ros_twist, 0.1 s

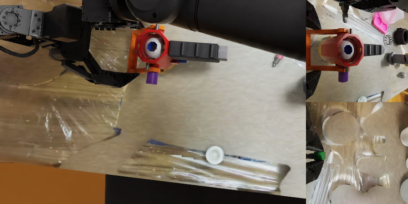R 396 -5 82, 25 -3 -97, -7 -100 1, 16. L 308 34 29, -7 -69 -72, -100 10 0, 78. Camera 146 -210 901, 8 25 -96, 2 -97 -25

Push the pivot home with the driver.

right_twist: {linear: {x: 0.002, y: 0.001, z: -0.026}, angular: {x: 0.00, y: 0.00, z: 0.00}}
right_gripper: {position: 0.000}
left_twist: {linear: {x: 0.000, y: 0.000, z: 0.000}, angular: {x: 0.00, y: 0.00, z: 0.00}}
left_gripper: {position: 0.037}
